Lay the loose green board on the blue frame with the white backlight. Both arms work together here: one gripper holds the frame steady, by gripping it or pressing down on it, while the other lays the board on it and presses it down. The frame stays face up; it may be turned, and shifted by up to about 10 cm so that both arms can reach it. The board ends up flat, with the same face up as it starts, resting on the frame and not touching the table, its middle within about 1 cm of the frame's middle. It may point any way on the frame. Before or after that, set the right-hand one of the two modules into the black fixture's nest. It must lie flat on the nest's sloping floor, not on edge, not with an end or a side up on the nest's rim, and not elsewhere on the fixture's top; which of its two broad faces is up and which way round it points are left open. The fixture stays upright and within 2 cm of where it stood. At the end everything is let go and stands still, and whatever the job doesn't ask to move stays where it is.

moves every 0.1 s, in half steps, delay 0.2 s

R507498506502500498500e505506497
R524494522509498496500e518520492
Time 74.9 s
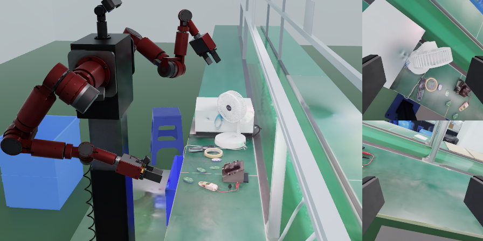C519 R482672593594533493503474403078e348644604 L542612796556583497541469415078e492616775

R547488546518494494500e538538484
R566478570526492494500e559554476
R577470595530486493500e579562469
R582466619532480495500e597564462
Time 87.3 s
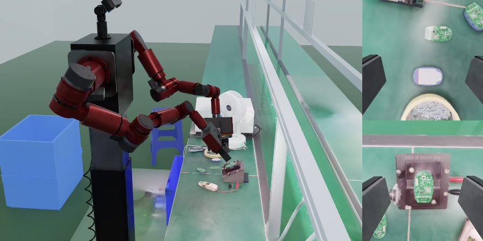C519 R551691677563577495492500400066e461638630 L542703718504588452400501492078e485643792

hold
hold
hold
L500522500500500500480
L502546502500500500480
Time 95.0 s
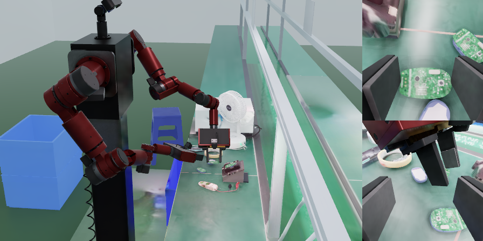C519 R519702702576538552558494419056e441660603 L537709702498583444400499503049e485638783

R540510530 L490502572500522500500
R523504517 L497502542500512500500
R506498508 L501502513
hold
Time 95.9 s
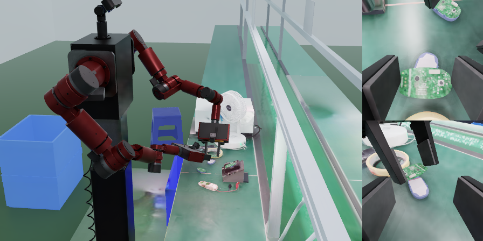C519 R527705708576538552558494419056e445657612 L535708716489583445402500520049e487640792

R509512498498500500460
R509510498498500500478
R520514502500500500494
R533520508
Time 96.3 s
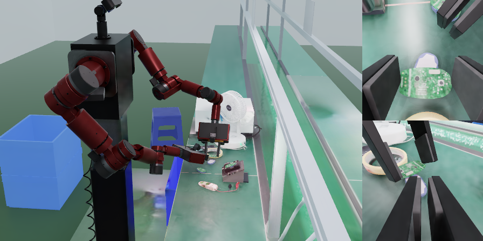C519 R528707707576538552559493419003e446657613 L535708716489583445402500520049e487640792

R532518513
R527514516
R514510511 L498512491
R505506505 L496526483
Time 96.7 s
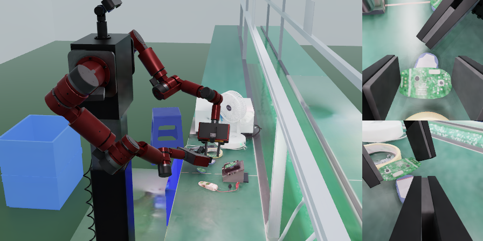C519 R535711709576538552558494419000e449654620 L535708716489583445402500520049e487639791

R500508502 L496522483
R500504500 L496514489
L499508494
L500506498
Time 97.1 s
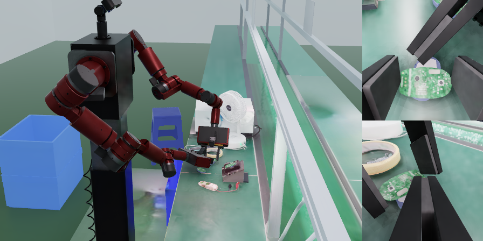C519 R535713710576538552558493419000e449652623 L534713713489583445402500520049e487639789

hold
hold
hold
hold
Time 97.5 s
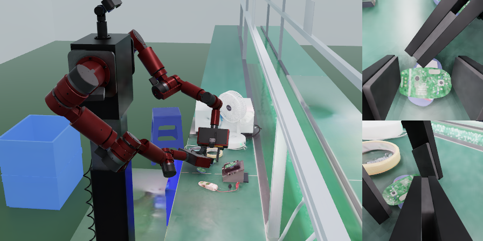C519 R535713710576538552559493419000e449652623 L534714713489583445402500520049e487638788

L500500500500500500508
L500500500500500500508
hold
hold
hold
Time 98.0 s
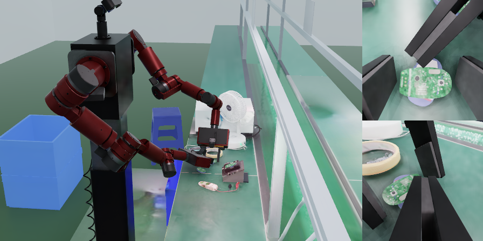C519 R535713710576538552558493419000e449652623 L534714713489583445402500520057e487638788

hold
L500494500
L500486500
L500492500500500500481
L500498500500500500481
L500500500500500500492
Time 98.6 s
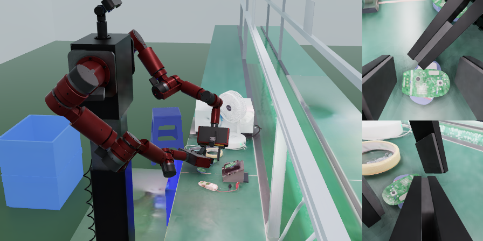C519 R535713710576538552558493419000e449652623 L534712713489583445402500520045e487638788

hold
hold
hold
hold
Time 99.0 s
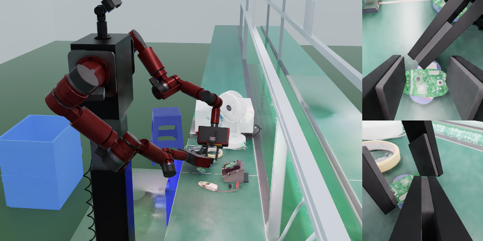C519 R535713710576538552558493419000e449652623 L534712713489583445402500520039e487638788

L502502502
L501504506
L501504504
L500506502
L500504500
hold
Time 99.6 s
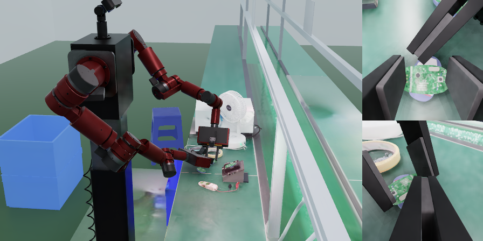C519 R535713710576538552558493419000e449652623 L534713713489583445402500520038e487638789

hold
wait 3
L500494500
L500486500
R500494500 L503466515500498500522
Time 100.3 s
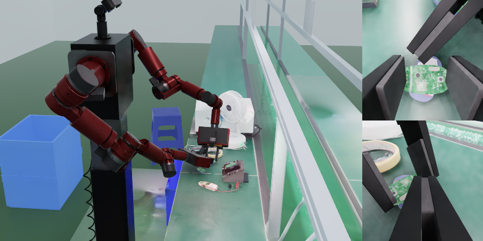C519 R535713710576538552558493419000e449652623 L534713713489583445402500520038e487638789

R500486500 L506448530500500500522
R488476491500500500540 L508446537500500500508
R475470484500500500540 L510444537
R470470477502502502540 L507468522
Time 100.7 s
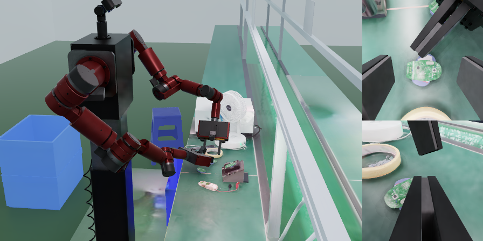C519 R535710710576538552559492420007e449653621 L535705717488583445402500520061e487640794

R470468477502502502526 L505492507
R483482486502500502510
R495498495
hold
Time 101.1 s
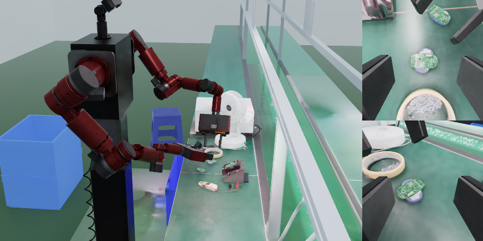C519 R529703706576538552559493419059e446657611 L536699721489583445402500520061e488640798

hold
hold
hold
hold
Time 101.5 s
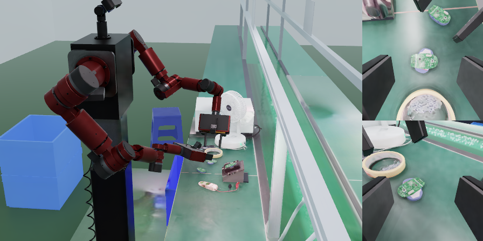C519 R529703706576538552559493419059e445657610 L536699721489583445402500520061e488640798

hold
hold
hold
hold
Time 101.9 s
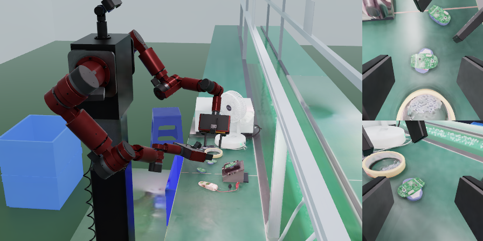C519 R529703706576538552559493419059e445657610 L536699721489583445402500520061e488640798

hold
hold
hold
hold
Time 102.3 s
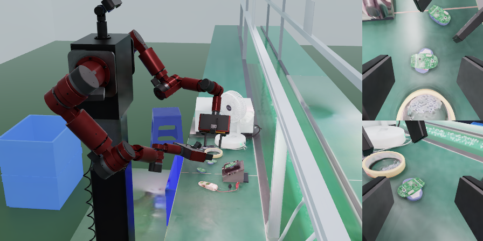C519 R529703706576538552559493419059e445657610 L536699721489583445402500520061e488640798

done
